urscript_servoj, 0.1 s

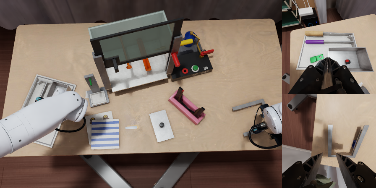R joints -37 -6 13 -101 -21 10 69, 330 -464 77, 6 -25 -96, 97 23 0, 36. L joints -2 -45 36 -94 -164 -40 69, 437 330 68, 17 50 -85, 95 -32 0, 2. Camera 174 7 990, 32 -2 -95, -5 -100 0
servoj([-0.6472, -0.1100, 0.2282, -1.7602, -0.3619, 0.1781, 1.2051]) # right
rq_move(143) # right
servoj([-0.0417, -0.7770, 0.6367, -1.6493, -2.8673, -0.7028, 1.2127]) # left
rq_move(248) # left

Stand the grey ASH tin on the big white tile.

rq_move(144) # right
servoj([0.0623, -0.7805, 0.5565, -1.6070, -2.8031, -0.7019, 1.2267]) # left
rq_move(255) # left
